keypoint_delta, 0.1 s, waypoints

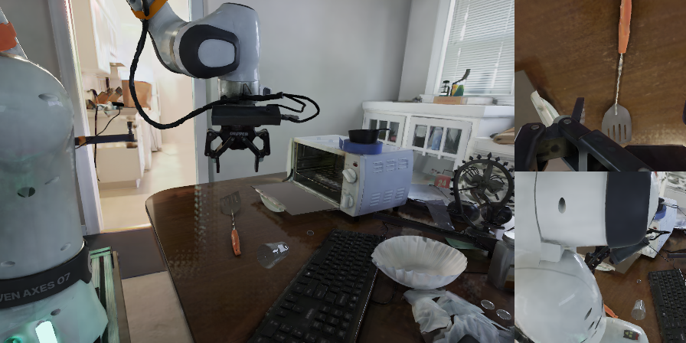R -46 179 638, -3 98 19, -99 -1 -15, 88. Camera 354, 0 27 96, 100 -1 0

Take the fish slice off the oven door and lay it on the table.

done
